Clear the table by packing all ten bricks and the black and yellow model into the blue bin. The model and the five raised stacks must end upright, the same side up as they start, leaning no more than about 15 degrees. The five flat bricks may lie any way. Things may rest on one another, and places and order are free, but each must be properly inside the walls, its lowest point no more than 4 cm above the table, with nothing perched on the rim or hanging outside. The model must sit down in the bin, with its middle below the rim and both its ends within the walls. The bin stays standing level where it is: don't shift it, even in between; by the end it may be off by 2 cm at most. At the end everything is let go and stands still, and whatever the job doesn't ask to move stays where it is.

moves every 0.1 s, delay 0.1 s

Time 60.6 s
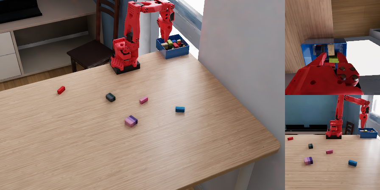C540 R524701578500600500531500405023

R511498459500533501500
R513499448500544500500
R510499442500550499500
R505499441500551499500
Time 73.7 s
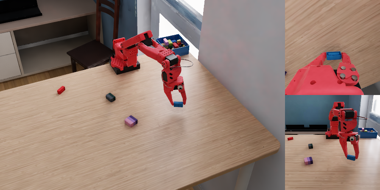C540 R531705484512598485401514508032

R506482539499484500490
R506483550497479498490
R502488570497468499490
R498494581497460499490
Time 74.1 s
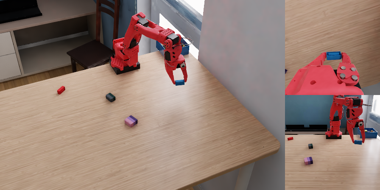C540 R533697504514598489403511480032

R489499575498459501490
R485499567499459501490
R485499558498460500490
R486499553498460499490
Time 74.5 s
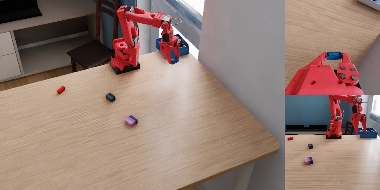C540 R530696534518598496429510430032

R488500548498460500490
R488501546498460501490
R492501547499460499490
R496501548499459498490
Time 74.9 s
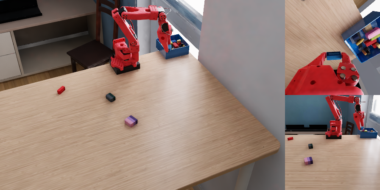C540 R526696554518598504478508403031

R497502546499464499490
R497503545499469499490
R496503534500477499490
R497502523500485498490
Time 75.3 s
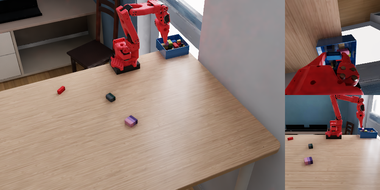C540 R523697571514599509525506403031

R499501512500493499490
R500500506501497499490
R501499503
R501499502
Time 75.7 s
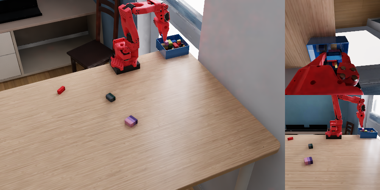C540 R523698575513599510533505406031

R500500502
R501500502
R500500501
hold
hold
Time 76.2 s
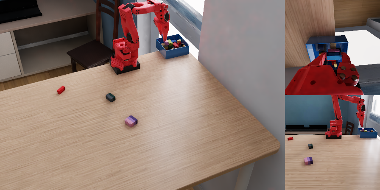C540 R523698576514598511534506406031

R499506500500500501490
R497513499499502502490
R496517498499502502506
R497517498
R498511498499500501509
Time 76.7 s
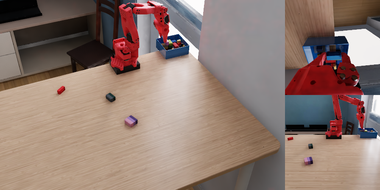C540 R523702576515598512534506406032

R497506498499500501500
R499502499500501500514
R499502499500501500506
hold
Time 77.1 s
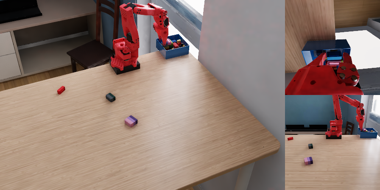C540 R523704576515598512534506406038

hold
hold
hold
hold
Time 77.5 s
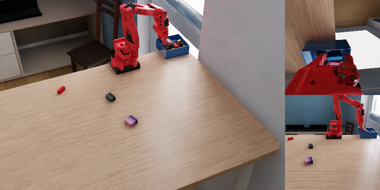C540 R522704576514598511534506406038

hold
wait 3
R501493499
R502487498
R503482495500503500500
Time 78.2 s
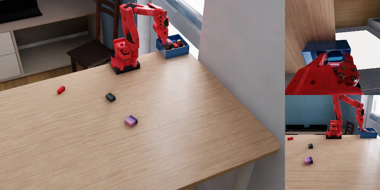C540 R522704576514598511534506406038

R505478493500505500500
R510487477499516501506
R514497463499525503506
R513500449499536504500
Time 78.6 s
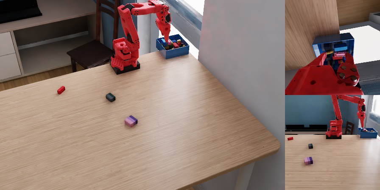C540 R526698570516598509520506402041

R510500439499541504500
R503499436500544504500
R496500437500544504500
R489498439501544503500
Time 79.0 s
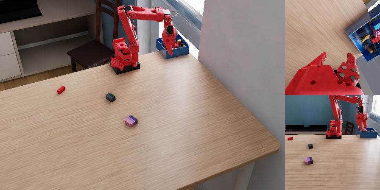C540 R530698546514599500463506407043

R483497440501545503500
R474499444502545503500
R467501448503544504500
R460500454503544504500
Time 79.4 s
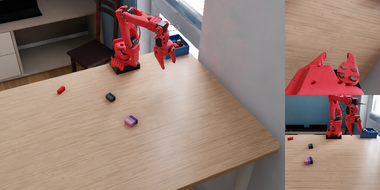C540 R522698521509599494415505448043

R456500459504544503500
R451502464503544502500
R447503467502545501500
R442507476503545501500
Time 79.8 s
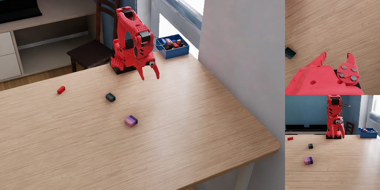C540 R503698505503600495400503508043

R439511483503544500500
R444513491503539500500
R449513497502534500500
R464511500502524500500
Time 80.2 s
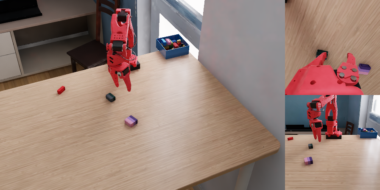C540 R480703499500600499422501562043

R476509502502516500500
R489507502501507500500
R496505503501503500500
R498502501
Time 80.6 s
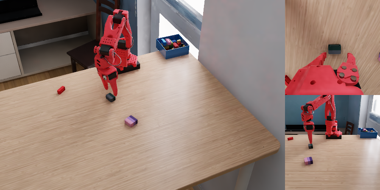C540 R472706499500600500435500576043

hold
hold
hold
hold
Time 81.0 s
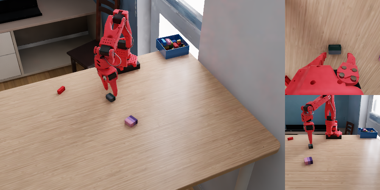C540 R472706499501600500435500576043

hold
hold
hold
R500505501501499500500
R499509501
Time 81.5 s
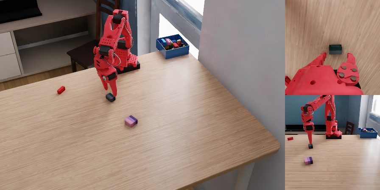C540 R471707500501600501435500576043

R499512501
R500513501
R501510501
R500506501
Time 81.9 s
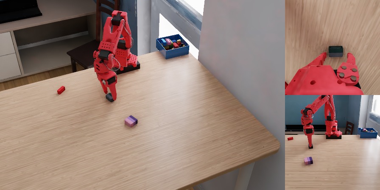C540 R471711499501600501436500577043

R500503501500498500460
R500502501500499500460
R500501501500499500469
R500500500500499500471
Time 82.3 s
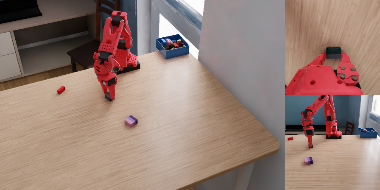C540 R471712499501600501435500576031

R501501501500500500471
R500501501500500500471
R500493499
R500484497498499501490
R507470498498495500490
R513458496498490501490
R529463497498479500490
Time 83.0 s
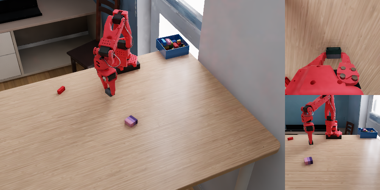C540 R472705500501600502433499574031

R543472500498470500490
R553486508499462500490
R557495512499458500490
R556499520500457500490
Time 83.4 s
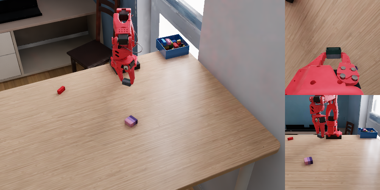C540 R490696500501600499407501538031

R553499523499457500490
R550498529499457500490
R549498533500456500490
R544498539500456500490
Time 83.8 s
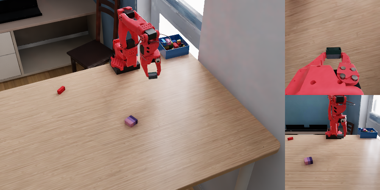C540 R512696511501600500403501477031

R540499544501457501490
R535499550501457501490
R531499554500456501490
R524499560500456501490
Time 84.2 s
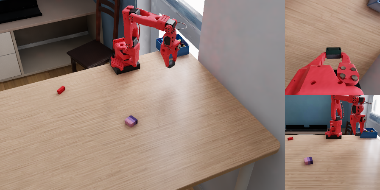C540 R528696529500600500434500425031

R519500564500457501490
R511500568500457501490
R504502571500457501490
R496502566500461501490
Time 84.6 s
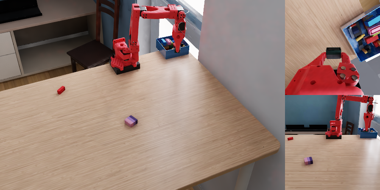C540 R536697556500600500489500401031

R491502560500466501490
R490502542500476501490
R491502527500484501490
R495500513500493500490
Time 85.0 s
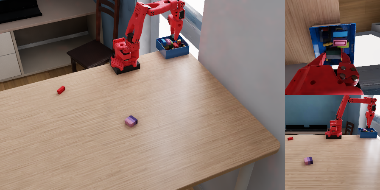C540 R534698577500600500530500405031

R497499506500497500490
R498498502
R499499502
R499499502
R498499501
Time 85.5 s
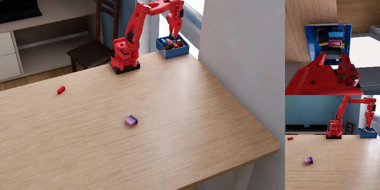C540 R533698579500600500534500406031

R499498501
hold
hold
hold
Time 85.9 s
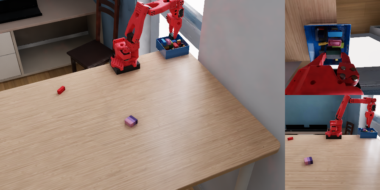C540 R533698580500600500535500406031

hold
R499504501
R498508501
R498512500
R499514499
R498509500500501499506
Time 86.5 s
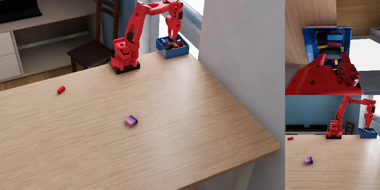C540 R532701579499600499535500407031

R496505500501501499500
R496506499500501500509
R496507499
R497507499499500501514
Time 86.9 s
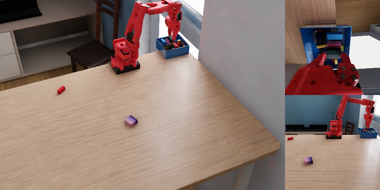C540 R532702580503600502534501406031

R497506498499500502506
R499503499
hold
hold
